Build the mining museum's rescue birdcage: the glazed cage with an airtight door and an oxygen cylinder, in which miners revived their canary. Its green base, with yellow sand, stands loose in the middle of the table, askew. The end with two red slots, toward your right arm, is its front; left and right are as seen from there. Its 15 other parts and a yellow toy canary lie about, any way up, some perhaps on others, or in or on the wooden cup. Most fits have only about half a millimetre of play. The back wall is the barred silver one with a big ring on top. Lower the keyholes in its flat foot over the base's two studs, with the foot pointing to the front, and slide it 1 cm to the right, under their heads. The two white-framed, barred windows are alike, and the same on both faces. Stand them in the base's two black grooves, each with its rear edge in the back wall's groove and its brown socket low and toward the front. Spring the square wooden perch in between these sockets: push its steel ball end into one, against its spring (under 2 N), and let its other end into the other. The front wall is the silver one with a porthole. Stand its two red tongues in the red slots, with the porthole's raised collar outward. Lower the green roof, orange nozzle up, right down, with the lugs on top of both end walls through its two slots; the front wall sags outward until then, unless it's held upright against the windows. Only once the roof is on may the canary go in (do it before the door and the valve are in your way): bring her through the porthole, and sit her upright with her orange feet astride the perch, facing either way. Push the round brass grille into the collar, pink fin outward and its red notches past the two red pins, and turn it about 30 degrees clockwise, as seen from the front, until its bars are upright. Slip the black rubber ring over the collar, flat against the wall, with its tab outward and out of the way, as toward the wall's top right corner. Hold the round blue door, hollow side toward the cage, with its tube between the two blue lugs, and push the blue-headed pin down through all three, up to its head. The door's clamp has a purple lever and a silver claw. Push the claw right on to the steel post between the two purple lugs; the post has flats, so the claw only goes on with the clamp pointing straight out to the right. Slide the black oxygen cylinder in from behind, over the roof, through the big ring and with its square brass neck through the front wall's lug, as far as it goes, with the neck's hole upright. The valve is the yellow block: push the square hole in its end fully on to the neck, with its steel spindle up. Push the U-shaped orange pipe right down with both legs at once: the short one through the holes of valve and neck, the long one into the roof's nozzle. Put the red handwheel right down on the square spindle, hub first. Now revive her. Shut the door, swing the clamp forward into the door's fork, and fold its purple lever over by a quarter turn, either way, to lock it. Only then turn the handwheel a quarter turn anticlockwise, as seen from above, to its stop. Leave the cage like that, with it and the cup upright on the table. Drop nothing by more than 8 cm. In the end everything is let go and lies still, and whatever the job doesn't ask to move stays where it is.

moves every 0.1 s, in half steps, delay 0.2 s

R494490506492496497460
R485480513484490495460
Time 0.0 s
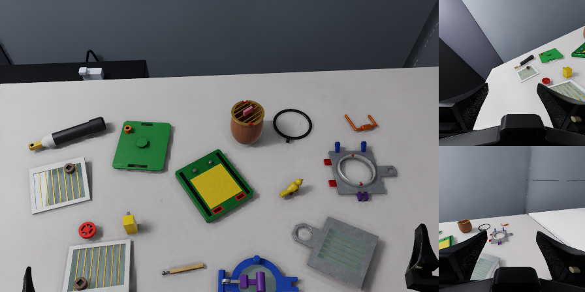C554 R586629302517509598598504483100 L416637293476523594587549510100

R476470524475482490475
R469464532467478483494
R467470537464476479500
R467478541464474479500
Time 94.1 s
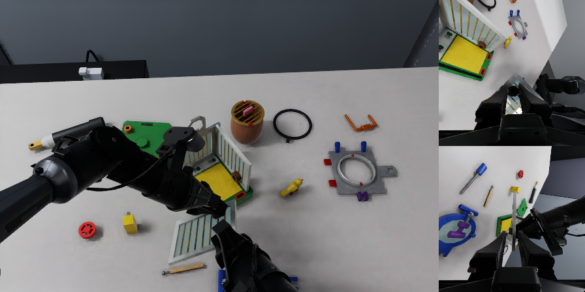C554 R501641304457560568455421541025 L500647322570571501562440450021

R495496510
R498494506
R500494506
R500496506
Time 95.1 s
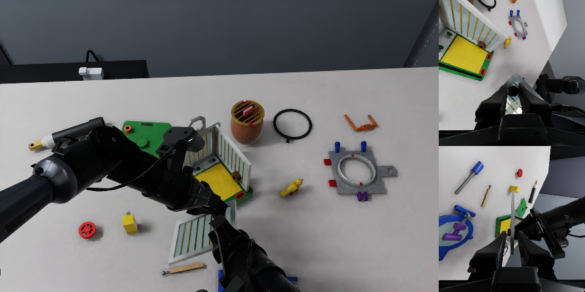C554 R500641306457559568456420542025 L500647322570571501562440450021

R502500500500500500489
R502500500500500500495
R502500500500500500495
R502500500500500500495
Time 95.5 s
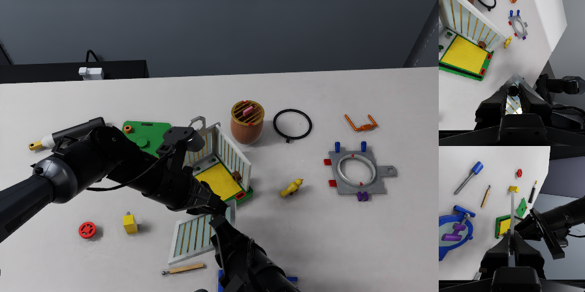C554 R500641306457559568456420542006 L500647322570571501562440450021

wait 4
L500500500500500500518
L500500500500500500518
L500500500500500500514
hold
hold
hold
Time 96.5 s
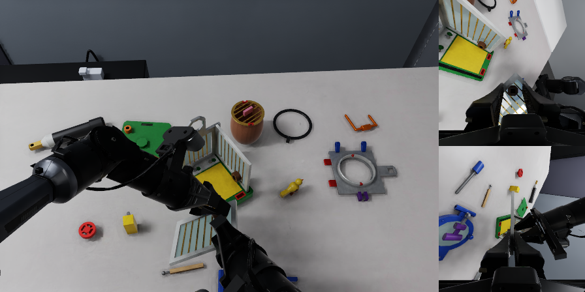C554 R500641306458560568456421542006 L500647322570571501562439450037

hold
L488490499
L476478500
L458460499
L444450500502498502500
L446454498
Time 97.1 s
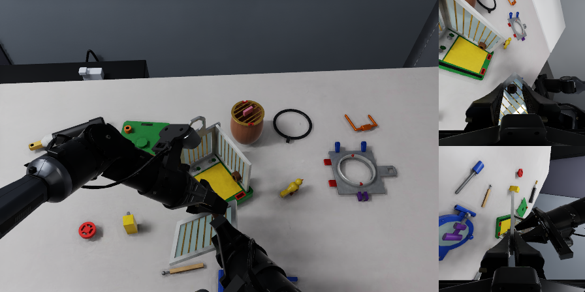C554 R500641306457560568456421542006 L498644322571570501561439450037

L440458499508490503500
L432460501514482503500
L440472499512482503500
R498498504496506506495 L436476501514478503500
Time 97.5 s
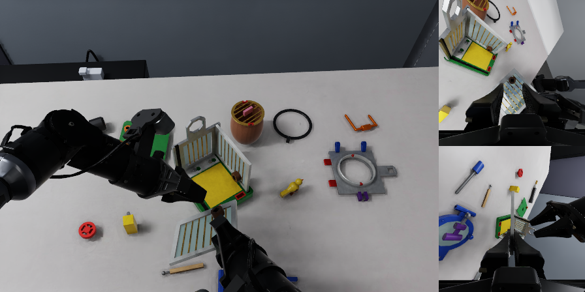C554 R500641306457560568456421542006 L489635323571570506563440451037

R497500510491512511495 L427478504518470503500
R497500510491512511495 L439484505516474505500
R497502516487520517495 L443484510516474505500
R496506520480524522495 L445484510516474503500
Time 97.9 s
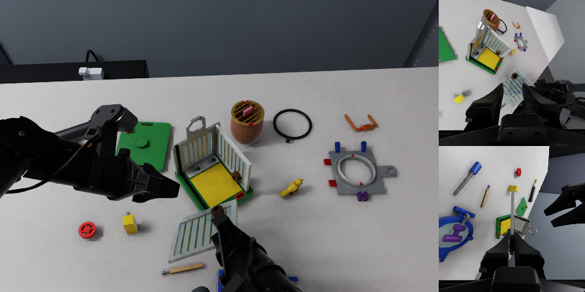C554 R500641307458559568460420545006 L479628322570568520568443454037

R496508526476530526495 L459494507510482503500
R494510526474532528495 L475502506506490504500
R494512526474532528495 L490510505502494504500
R494512526474532528495 L494510506
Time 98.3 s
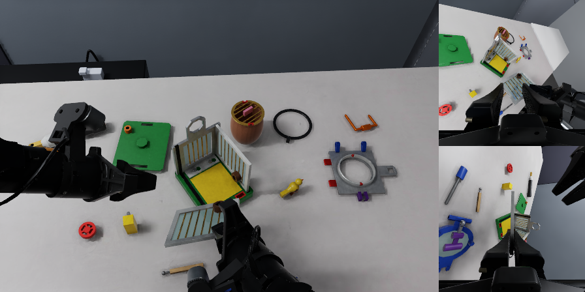C554 R500640309459560569474420554006 L472624322567567533574447458037

R494512526474532528495 L494512506
R492510525474532530495 L496512504
R492510525474530530495 L496510502
R492510523474530530495 L498506502
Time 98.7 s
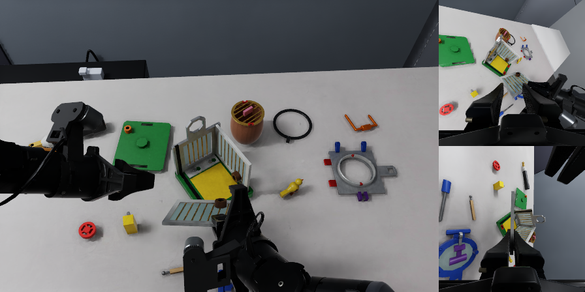C554 R500641314462563568501427568006 L471624323566567535575448459037

R492510523474530530495
R492510523474532530495
R490510525474532530495
R490510525474530530495
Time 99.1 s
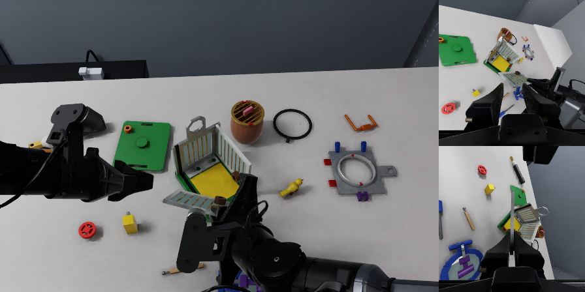C554 R499641318463565566525438575006 L470625323565568535576449459037

R490510525474530530495
R490510523474530530495
R490510523474530530495
R488510525473530532495
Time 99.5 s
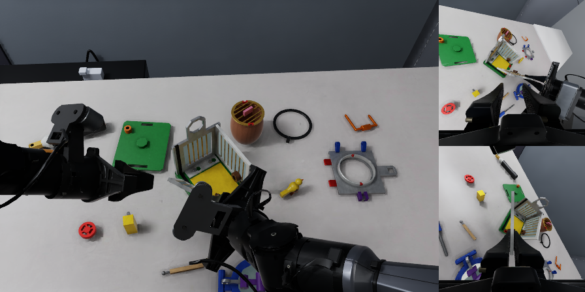C554 R499642322465567565546452575006 L470625323565568535576449459037

R488508525473530532495
R488508525475530532495
R486506525475528532495
R486506525475528532495
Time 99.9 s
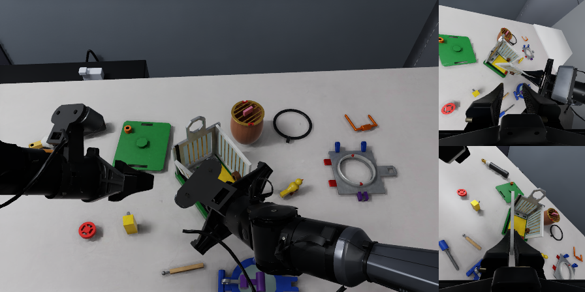C554 R498643327465570562568473569006 L470625323565568535576449459037

R484512525478524528495
R484518523482520523495
R484518519487514517495
R485518513493506511495
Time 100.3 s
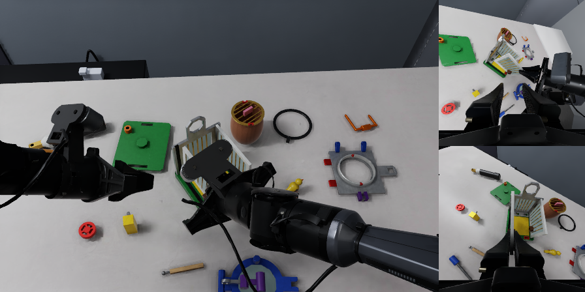C554 R498644330464572559581492558006 L470625323565568535576449459037

R485516511497502508495
R483516511498498506495
R485518511
R487518511
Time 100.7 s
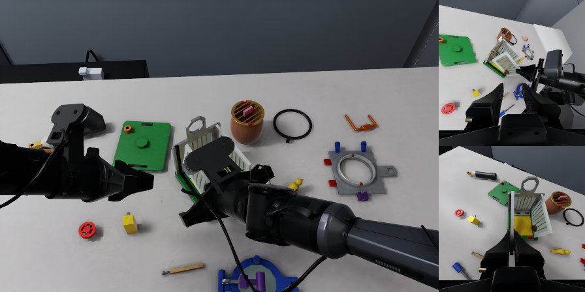C554 R497647332464573558585499553006 L470625323565568535576449459037

R487512509
R489506507
R490502505
R490500503
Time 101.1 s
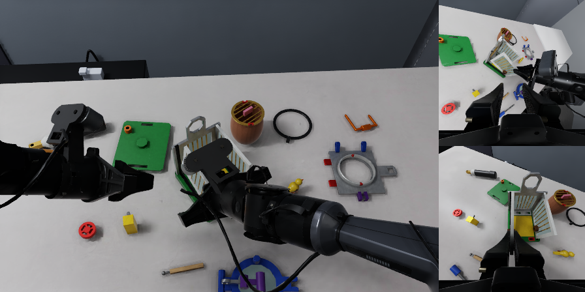C554 R496649333464573557584500553006 L470625323565568535576449459037

R492500503
R492500503
R494500504
R496500504
R498500502
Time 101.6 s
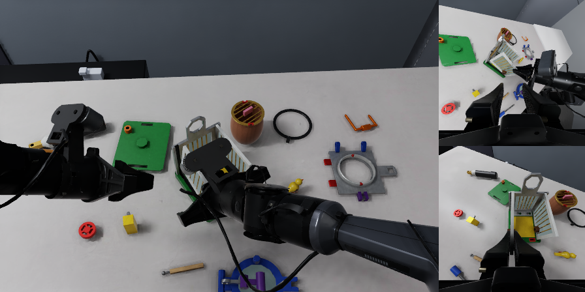C554 R495649333463573557584501554006 L470625323565568535576449459037

hold
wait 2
R500504502502500498495
R500508506502498498495
R500508506
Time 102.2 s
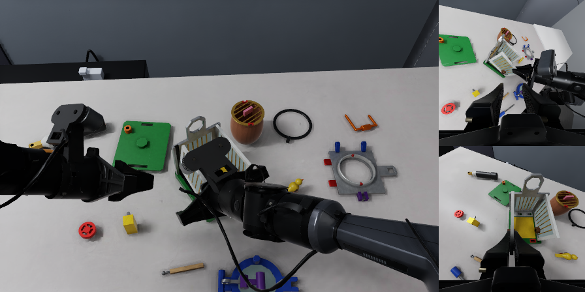C554 R495649334462573557584501555006 L470625323565568535576449459037

R500506504
hold
hold
hold
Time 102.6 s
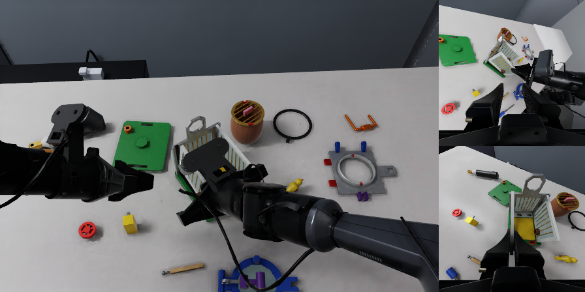C554 R495650335462573557583499556006 L470625323565568535576449459037

hold
R500502498
R498506496
R498506496
R498508496
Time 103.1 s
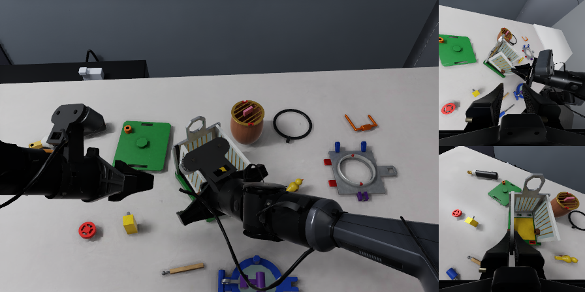C554 R495650335462572558583500555006 L470625323565568535576449459037

R500508496
R500510494
R502510494
R502510494
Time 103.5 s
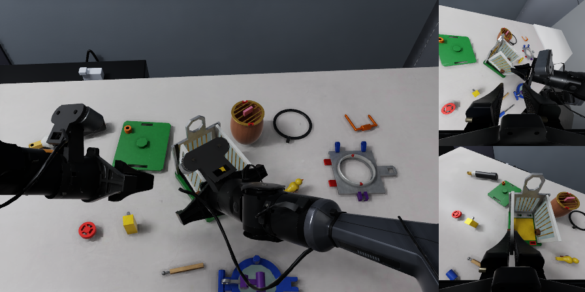C554 R494651335462572558584500555006 L470625323565568535576449459037

R502510494
R500510494
R501512492
R501512492
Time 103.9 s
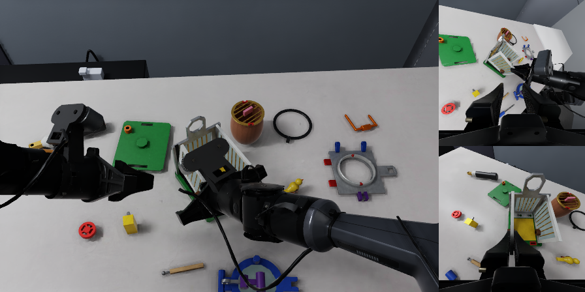C554 R494651335462572558584500555006 L470625323565568535576449459037

R503512492
R502514494
R502512494
R502510494
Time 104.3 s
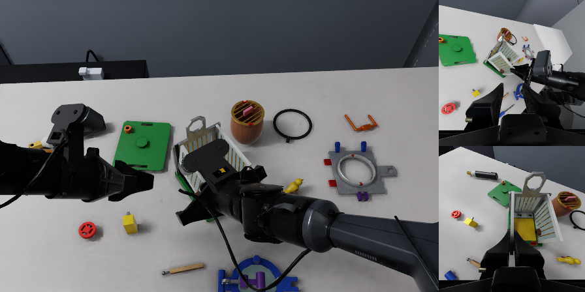C554 R494652335462572558584500555006 L470625323565568535576449459037

R503508492
R503508492
R504508494
R502504494
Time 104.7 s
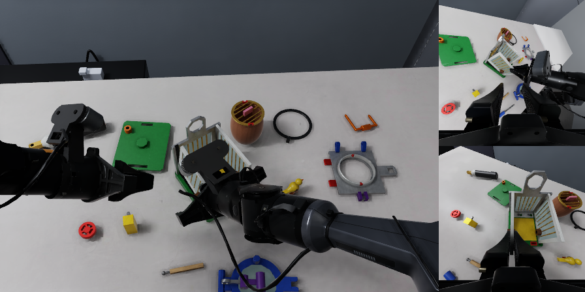C554 R494652335462572558584500555006 L470625323565568535576449459037

R500504494
R502504496
R502504496
R502504496
R502504496
R502502498
R504502498
R504502498
R502502500
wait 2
R500502502496502496495
R498500506494502494495
R493500509489502491495
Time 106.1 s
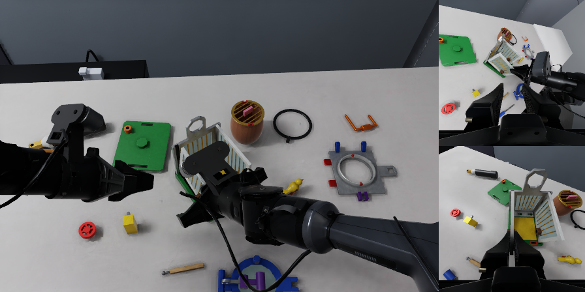C554 R495653335462572558583500556006 L470625323565568535576449459037

R491500515483502489495
R493500511487500493495
R495502512487500493495
R493502511487502493495
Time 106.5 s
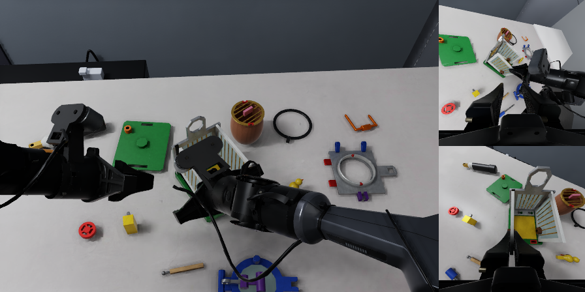C554 R494653336466578553583499555006 L470625323565568535576449459037

R493502511489502493495
R495502510491502493495
R495502510490502495495
R497502510492502495495
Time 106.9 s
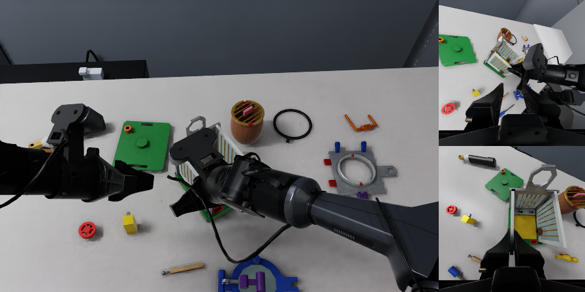C554 R493653337469582548583499555006 L470625323565568535576449459037

R497502508494502498495
R497502508494502498495
R498502506
R500502506
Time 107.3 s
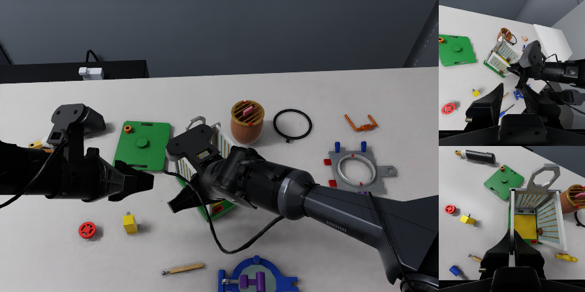C554 R492654338471585545583499555006 L470625323565568535576449459037

R500500504
R500500504
R500500504
R500500504
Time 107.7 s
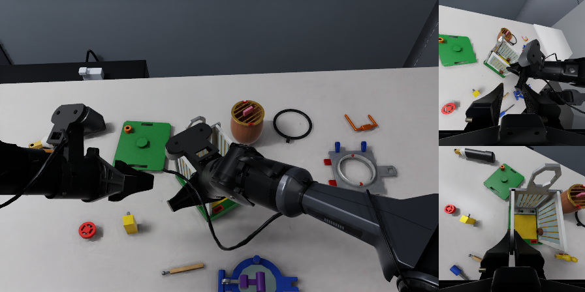C554 R492654338472585544583499555006 L470625323565568535576449459037

hold
hold
hold
hold
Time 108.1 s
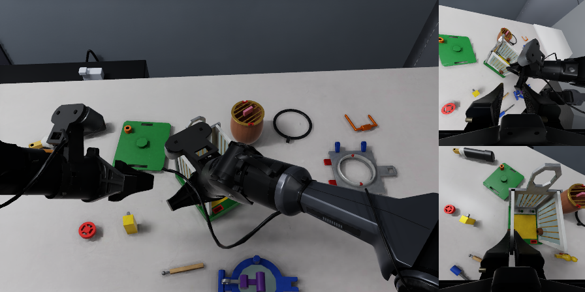C554 R492654338472586543584499555006 L470625323565568535576449459037

R498498502
R498496500
R496496502502498498495
R494494502
R496494504
R496494506500498502495
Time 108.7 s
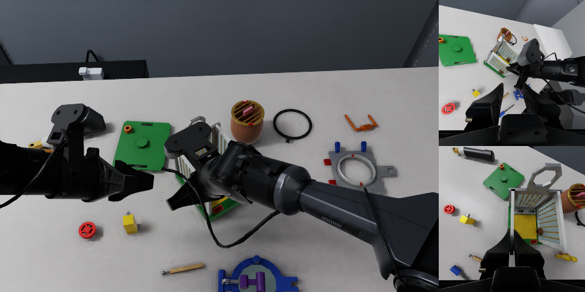C554 R492654338473586543584499555006 L470625323565568535576449459037

R496494506
R495494508
R493494507
R491496507504500500495
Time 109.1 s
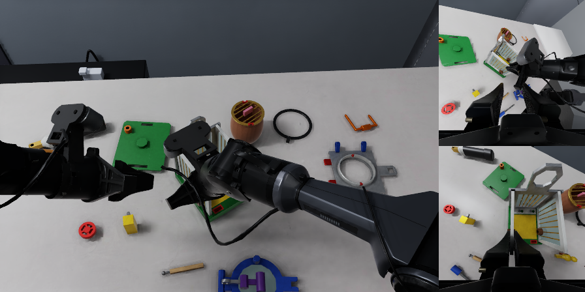C554 R492654338473586542584499555006 L470625323565568535576449459037

R493496507
R493498507
R496498506
R496496506
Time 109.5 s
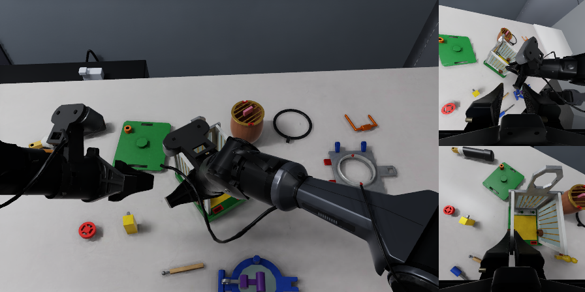C554 R492654339473586542584499555006 L470625323565568535576449459037

R496498506
R496498506
R496498506
R496498506
R496498506
R498498506
R498498504
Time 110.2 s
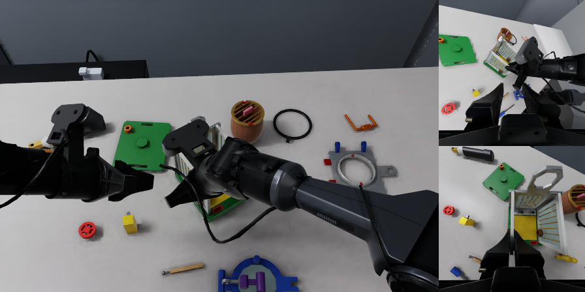C554 R491654339473586543584499555006 L470625323565568535576449459037

R498498504502498502520 L480492496506492500500
R498498504502498502520 L460486493512482501500
R500486498500498502514 L445480490516476501500
R507472489500500500500 L439476491520470502500
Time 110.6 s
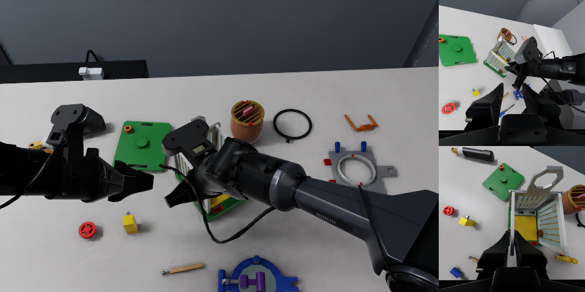C554 R491654340473586543584499555017 L469625323564567537576449460037

R514450479498500498500 L458482495514480501500
R519428467498500496500 L476492498508488501500
R532432446497488490500 L490498499
R542450427495476484500 L494500498
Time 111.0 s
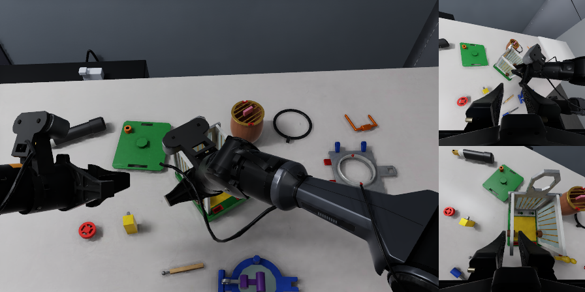C554 R492652339473586543584499554025 L462622322558564550581453465037

R533474436495478486500 L494498500
R538496431491474481500 L494498500
R542504423490470477500 L496498500
R547510415490462473500
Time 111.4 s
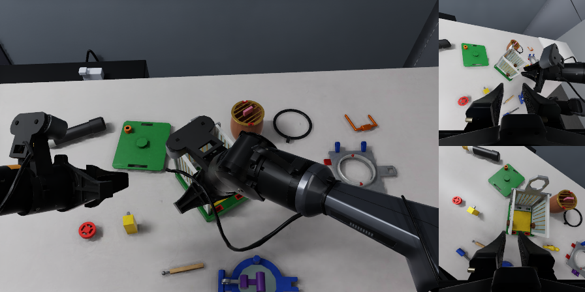C554 R497644333475588541578493562025 L461622321558564550581453466037

R545512413488460473500
R536516421488458475500
R532520426486458475500
R523522432486458477500
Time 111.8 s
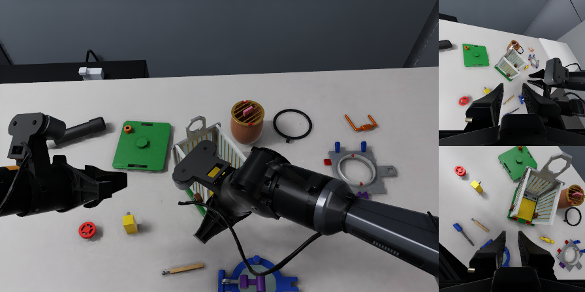C554 R503647322480592533563486576025 L461622321558564551582453466037

R519522435486458477500
R511522443484458477500
R504524448484458479500
R494530453482456478500
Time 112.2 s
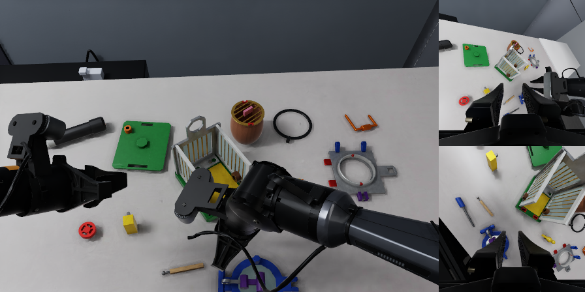C554 R506650315485596524542484589025 L461622321558564551582453466037

R483534459481456480500
R473534466483454481500
R464536469483454483500
R460534475483458487500
